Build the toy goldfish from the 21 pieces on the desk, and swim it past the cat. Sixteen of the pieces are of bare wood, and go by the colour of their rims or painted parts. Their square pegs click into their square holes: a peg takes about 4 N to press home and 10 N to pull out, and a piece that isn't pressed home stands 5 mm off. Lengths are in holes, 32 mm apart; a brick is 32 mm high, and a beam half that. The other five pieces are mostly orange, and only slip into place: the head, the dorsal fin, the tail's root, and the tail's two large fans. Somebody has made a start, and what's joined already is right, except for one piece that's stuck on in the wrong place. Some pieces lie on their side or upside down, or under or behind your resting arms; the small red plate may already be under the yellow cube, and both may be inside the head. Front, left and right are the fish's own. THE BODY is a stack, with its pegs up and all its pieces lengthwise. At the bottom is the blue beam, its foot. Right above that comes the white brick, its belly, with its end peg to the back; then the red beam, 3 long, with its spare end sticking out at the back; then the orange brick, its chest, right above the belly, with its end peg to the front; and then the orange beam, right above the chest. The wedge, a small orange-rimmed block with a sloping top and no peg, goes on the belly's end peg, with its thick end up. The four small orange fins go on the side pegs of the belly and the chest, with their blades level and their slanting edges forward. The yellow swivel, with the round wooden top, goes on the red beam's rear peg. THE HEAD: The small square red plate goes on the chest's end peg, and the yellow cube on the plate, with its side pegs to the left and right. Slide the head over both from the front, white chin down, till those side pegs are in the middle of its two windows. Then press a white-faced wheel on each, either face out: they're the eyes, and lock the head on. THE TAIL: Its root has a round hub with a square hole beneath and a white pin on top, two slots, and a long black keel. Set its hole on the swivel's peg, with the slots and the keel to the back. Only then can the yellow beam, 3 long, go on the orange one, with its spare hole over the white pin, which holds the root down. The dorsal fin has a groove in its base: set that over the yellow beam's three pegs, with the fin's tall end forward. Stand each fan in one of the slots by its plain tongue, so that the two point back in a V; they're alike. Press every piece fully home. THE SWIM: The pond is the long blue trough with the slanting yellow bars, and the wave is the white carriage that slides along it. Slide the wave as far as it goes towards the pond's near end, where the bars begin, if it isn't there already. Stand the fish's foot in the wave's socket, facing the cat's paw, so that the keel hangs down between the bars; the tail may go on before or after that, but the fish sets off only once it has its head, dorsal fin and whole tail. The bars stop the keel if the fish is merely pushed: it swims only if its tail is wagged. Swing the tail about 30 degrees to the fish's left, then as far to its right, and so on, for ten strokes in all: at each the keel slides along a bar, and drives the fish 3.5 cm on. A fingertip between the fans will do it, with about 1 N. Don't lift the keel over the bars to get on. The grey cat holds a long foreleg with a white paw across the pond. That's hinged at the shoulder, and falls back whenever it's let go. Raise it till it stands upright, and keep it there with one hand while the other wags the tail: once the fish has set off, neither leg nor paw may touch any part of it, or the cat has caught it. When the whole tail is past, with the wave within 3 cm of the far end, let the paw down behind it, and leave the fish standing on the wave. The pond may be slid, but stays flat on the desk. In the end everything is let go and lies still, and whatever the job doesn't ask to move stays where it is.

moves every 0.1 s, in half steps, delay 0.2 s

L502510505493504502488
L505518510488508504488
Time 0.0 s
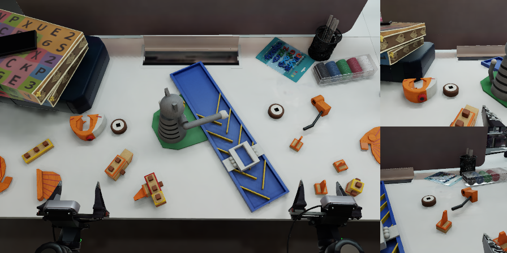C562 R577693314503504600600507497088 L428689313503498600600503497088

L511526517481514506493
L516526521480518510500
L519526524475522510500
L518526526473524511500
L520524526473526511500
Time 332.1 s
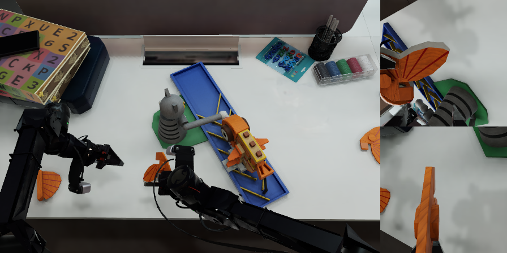C562 R477698321443562553580558517004 L450692327567574497431563534036

R581492488490494473496
R581492488490496475496
R579494486490496475496
R579494486490494473496
R582492485490494473496
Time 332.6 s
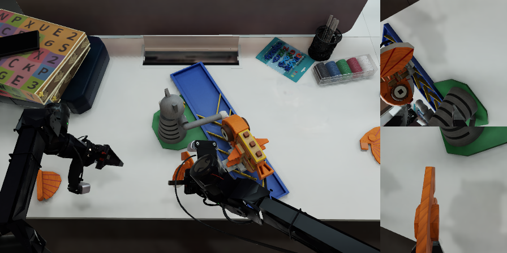C562 R495694319453574548588544517004 L450692327567574497431563534036

R582492485488494474496
R581492482488496474496
R581492482488494474496
R581492482488494474496
R580490480488494474496
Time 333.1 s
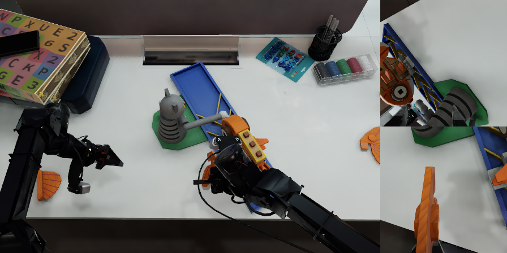C562 R513689317465584542594530519004 L450692327567574497431563534036

R581490476488494474496
R581490476487494476496
R581492476487494476496
R580490473485494476496
R580490473485494476496
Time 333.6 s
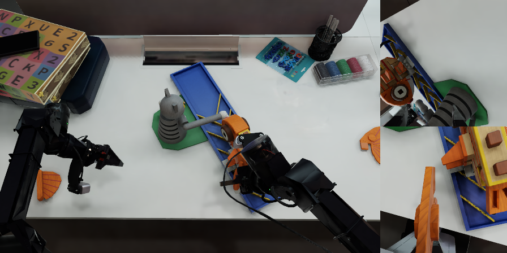C562 R529684314476590537596517520004 L450692327567574497431563534036

R575506480485494476496
R566522487487494476496
R554526492488496479496
R535520491490498486496
R517524495493498491496
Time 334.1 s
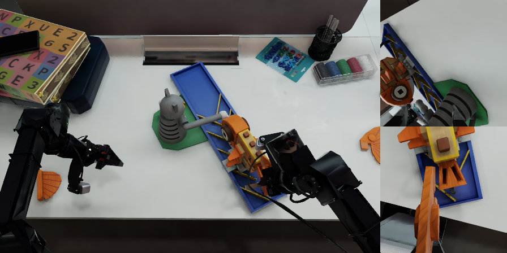C562 R545682311489595530597504523004 L450692327567574497431563534036

R507532498494500494496
R503532503
R502526505
R503524503
R504524501
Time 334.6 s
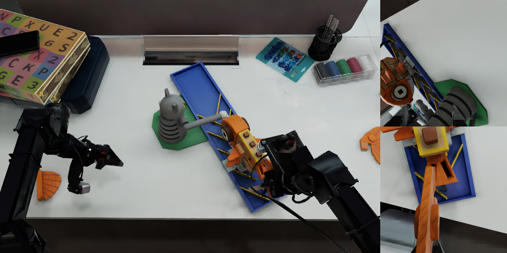C562 R548687312493596527597500525004 L450692327567574497431563534036

R506524502
R506524502
R504518499
R505512498
R506510496
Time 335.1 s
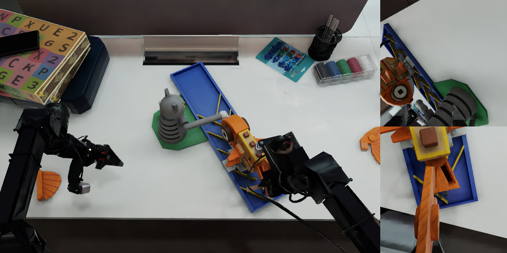C562 R547690313493596528597500525004 L450692327567574497431563534036

R506510496
R506510496
R506510496
R506508496
R506504496
R503502497
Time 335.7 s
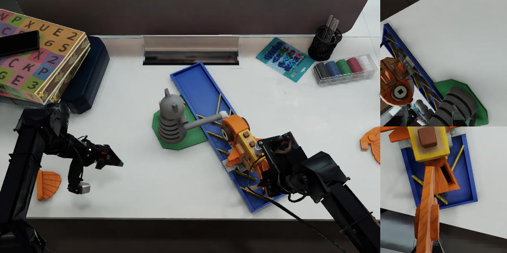C562 R547691313494596527597499525004 L450692327567574497431563534036

hold
hold
hold
R498506499499500502496
R494510500499502502496
R493508502
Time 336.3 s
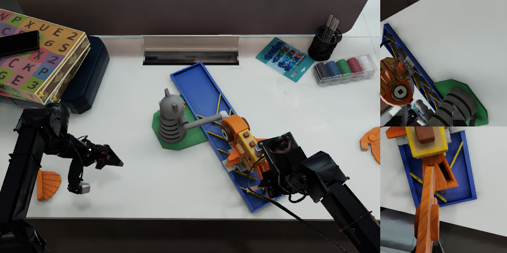C562 R548692312495597526597498525004 L450692327567574497431563534036

R490508503501504504496
R490510503499504504496
R490508503
R493502502
R494500500
